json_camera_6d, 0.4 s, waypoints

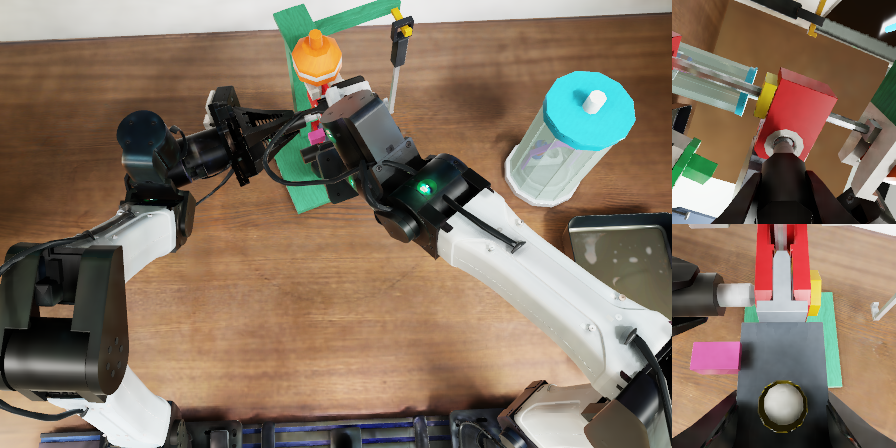R 11 -99 732, -26 -36 90, 93 -35 13, 38. L -64 -133 746, 93 -36 11, -16 -65 -74, 22. Camera 890, -1 -36 -93
{"right": {"position": [0.011, -0.099, 0.732], "rotation": [-0.271, -0.866, -0.421, 0.927, -0.352, 0.127], "gripper": 0.038}, "left": {"position": [-0.064, -0.133, 0.746], "rotation": [-0.341, -0.668, 0.661, -0.164, -0.651, -0.742], "gripper": 0.022}}

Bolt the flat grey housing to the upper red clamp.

{"right": {"position": [0.011, -0.099, 0.732], "rotation": [-0.271, -0.865, -0.422, 0.927, -0.353, 0.127], "gripper": 0.000}, "left": {"position": [-0.059, -0.135, 0.746], "rotation": [-0.345, -0.666, 0.662, -0.168, -0.650, -0.741], "gripper": 0.000}}
